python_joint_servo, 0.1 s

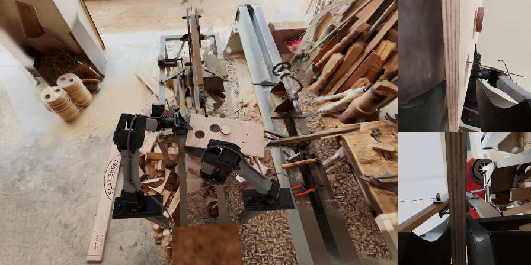R joints 63 141 56 -73 81 -107, 266 -157 75, 82 -57 -5, 1 10 -99, 13. L joints -12 128 67 13 68 -44, 367 53 104, 5 -96 -27, 1 -27 96, 38. Camera -182 10 1052, 49 -1 -87, -5 -100 -2
right.servo_j([1.107, 2.465, 0.973, -1.269, 1.416, -1.861])
right.gripper.move(0.013)
left.servo_j([-0.202, 2.234, 1.164, 0.231, 1.195, -0.769])
left.gripper.move(0.038)

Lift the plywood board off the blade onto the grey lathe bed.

right.servo_j([1.107, 2.450, 0.970, -1.260, 1.421, -1.895])
right.gripper.move(0.000)
left.servo_j([-0.224, 2.250, 1.161, 0.276, 1.170, -0.823])
